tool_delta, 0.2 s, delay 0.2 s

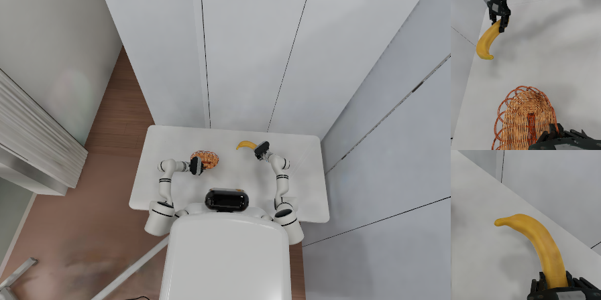R 238 1385 709, -20 77 60, 77 -26 59, 34. L -113 1392 596, 52 80 31, -7 39 -92, 4. Camera 1468, 1 89 46, 100 -2 0

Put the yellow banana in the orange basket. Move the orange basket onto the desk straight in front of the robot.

R517445476510509500489 L542520509495506512496
